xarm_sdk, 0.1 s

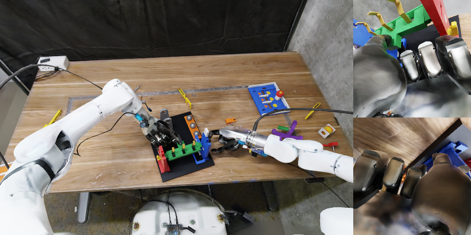R 432 -145 37, -15 66 -74, -97 -24 -1, 23, tips -17 -149 238, -16 -180 239, 3 -143 142, 23 -147 143, 40 -148 124. L 422 -19 103, -73 -68 -7, 1 9 -100, 12, tips -39 155 228, -40 176 229, -19 151 138, 1 153 133, 18 163 120. Camera 34 36 875, 55 -5 -83, -10 -100 0
right.set_servo_cartesian([431.6, -144.9, 37.0, -179.5, 42.6, -76.0])
right.set_gripper_position(204)
right.move_thumb(-16.7, -149.3, 237.7)
right.move_index(-16.5, -180.4, 238.9)
right.move_middle(2.8, -143.3, 141.7)
right.move_ring(22.9, -146.8, 142.9)
right.move_little(39.9, -148.3, 124.4)
left.set_servo_cartesian([421.9, -19.3, 102.8, -94.2, -3.2, 133.4])
left.set_gripper_position(110)
left.move_thumb(-39.0, 155.4, 228.3)
left.move_index(-40.2, 176.3, 228.7)
left.move_middle(-19.3, 150.6, 138.3)
left.move_ring(1.2, 152.5, 133.1)
left.move_little(17.9, 163.5, 120.4)

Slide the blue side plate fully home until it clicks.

right.set_servo_cartesian([431.4, -144.8, 36.9, -179.5, 42.7, -76.0])
right.set_gripper_position(202)
right.move_index(-16.5, -180.5, 238.9)
right.move_middle(2.8, -143.4, 141.7)
left.set_servo_cartesian([419.9, -12.5, 101.9, -94.1, -3.3, 133.4])
left.set_gripper_position(0)
left.move_thumb(-39.1, 155.2, 228.5)
left.move_index(-40.4, 176.8, 228.9)
